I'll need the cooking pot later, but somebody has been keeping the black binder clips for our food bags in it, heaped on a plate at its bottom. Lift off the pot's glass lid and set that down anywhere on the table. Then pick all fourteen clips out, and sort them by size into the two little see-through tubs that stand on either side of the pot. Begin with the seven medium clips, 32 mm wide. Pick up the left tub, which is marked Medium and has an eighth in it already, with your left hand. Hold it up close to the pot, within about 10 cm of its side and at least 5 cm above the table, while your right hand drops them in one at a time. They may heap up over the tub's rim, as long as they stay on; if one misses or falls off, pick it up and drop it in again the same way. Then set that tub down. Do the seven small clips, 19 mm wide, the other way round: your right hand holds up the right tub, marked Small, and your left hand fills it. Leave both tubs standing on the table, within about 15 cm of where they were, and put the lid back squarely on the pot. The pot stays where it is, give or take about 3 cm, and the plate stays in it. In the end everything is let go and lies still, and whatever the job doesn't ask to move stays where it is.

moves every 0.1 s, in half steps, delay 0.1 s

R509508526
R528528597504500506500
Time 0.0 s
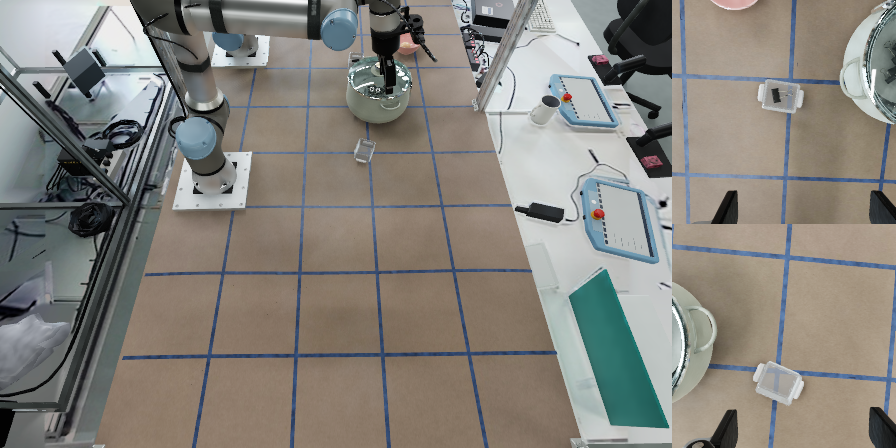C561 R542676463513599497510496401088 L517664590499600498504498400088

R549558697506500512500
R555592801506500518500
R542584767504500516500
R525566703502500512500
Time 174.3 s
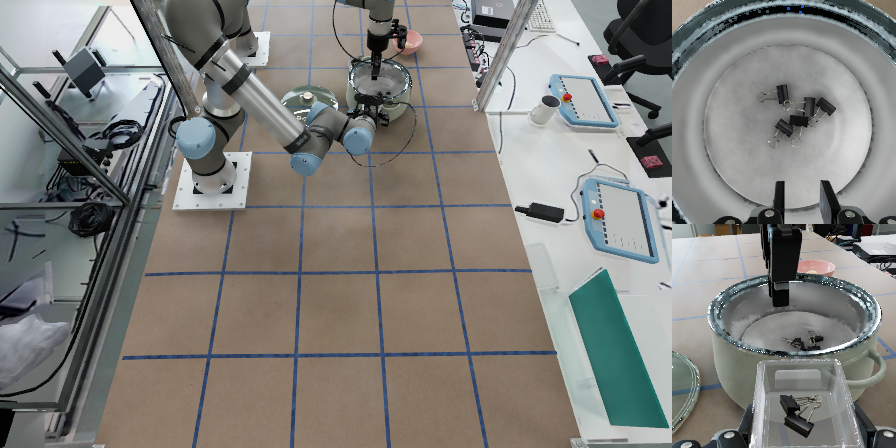C561 R535718484520546587598500478064 L541719528500600500495500400027

L510548500
L508548500
L508548500
L506548500
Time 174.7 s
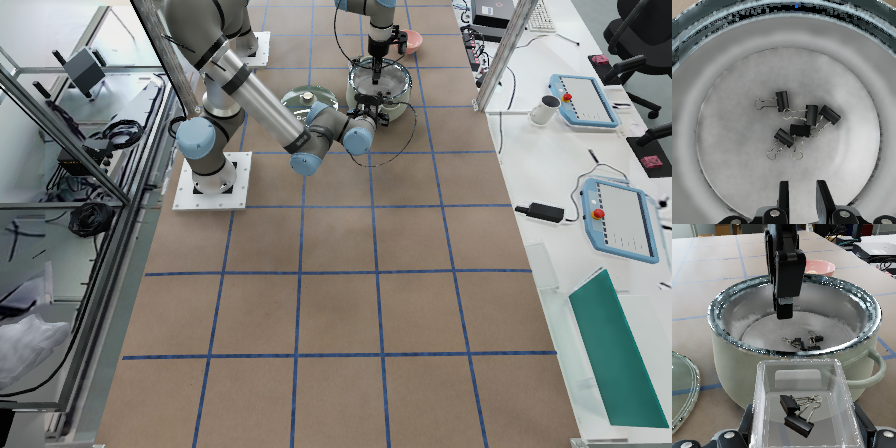C561 R535718484520546587598500478064 L542724528500600499495499400022

L506548500
L504548500
L502548502
L500546502
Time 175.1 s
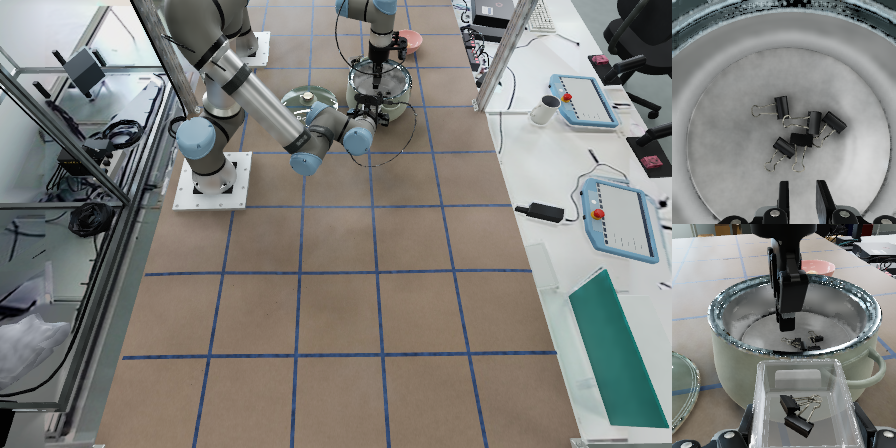C561 R535718484520546587598500478064 L543729528500600499495499400022

L500542502
L500538500
L500536500
L500532500
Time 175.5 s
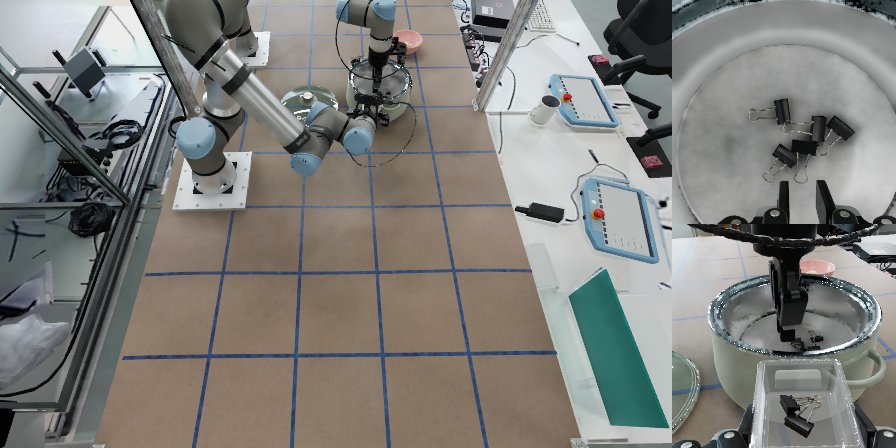C561 R535718484520546587598500478064 L543734528500600499495499400022

L498530500
L498524500
L498520500
L498516500
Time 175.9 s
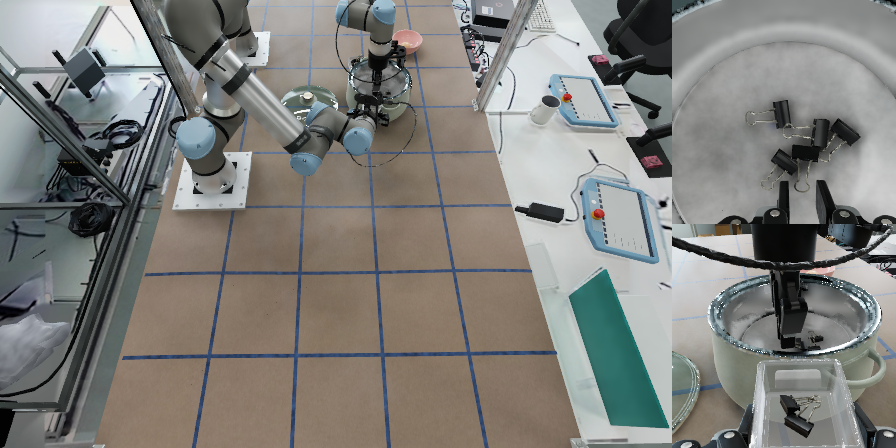C561 R535718484520546587598500478064 L543737528500600499495499400022

L498512500
L500508500502500502478
L500506500502500502478
L500506500502500502478
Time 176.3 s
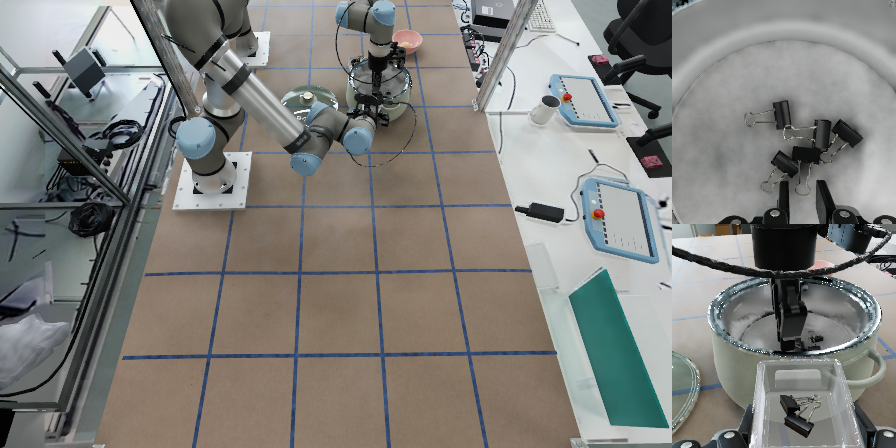C561 R535718484520546587598500478064 L543738528500600500495500400022

hold
L500502500500500500491
L498502500500500500491
L498502500500500500491
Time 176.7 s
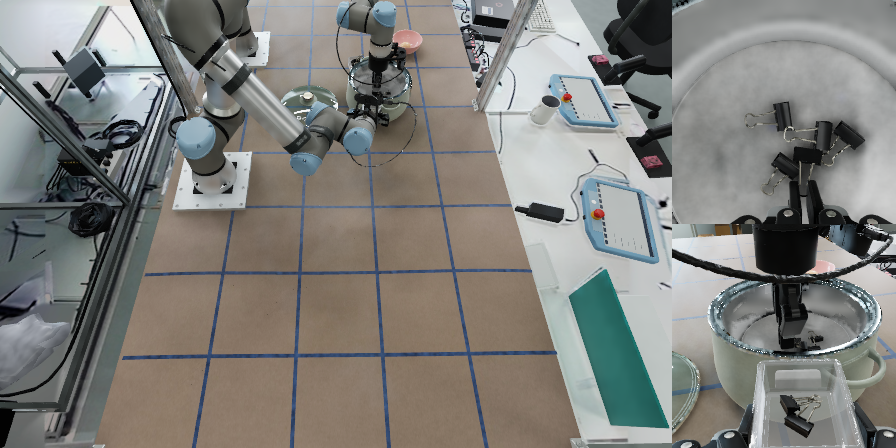C561 R535718484520546587598500478064 L543738528500600500495500400009

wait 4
L498478500
L498454500
L498420494498496500491
L502386486498492498491
L503360472498484498491
L503344458498478498491
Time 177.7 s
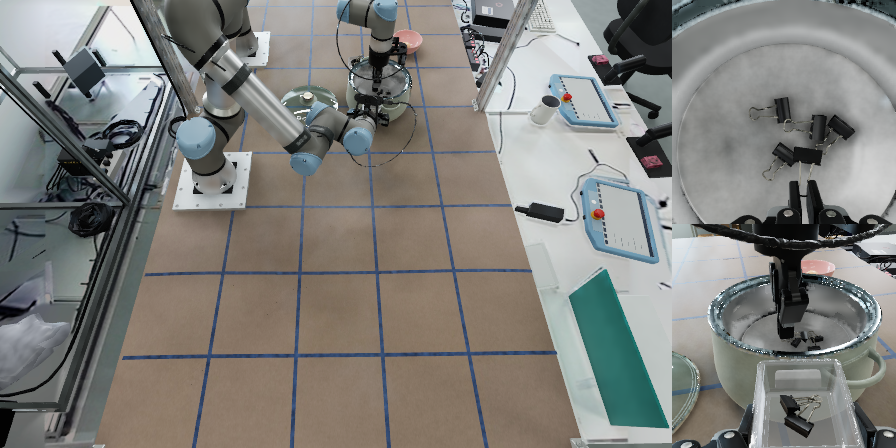C561 R535718484520546587598500478064 L543731528499600500496500400009

L503332448500472498491
L503326440500470498491
L503364454500476500491
L501404468500482500491
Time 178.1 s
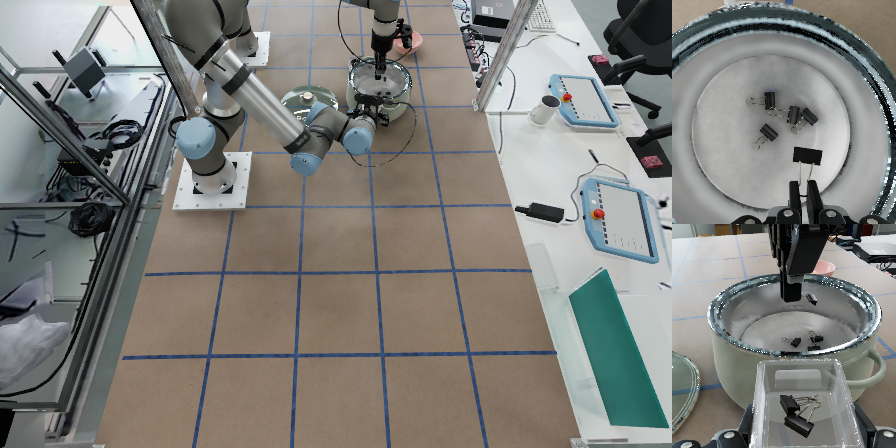C561 R535718484520546587598500478064 L543713522499600500507500400009

L500442482498490500491
L500470490
L500484496
L500490498
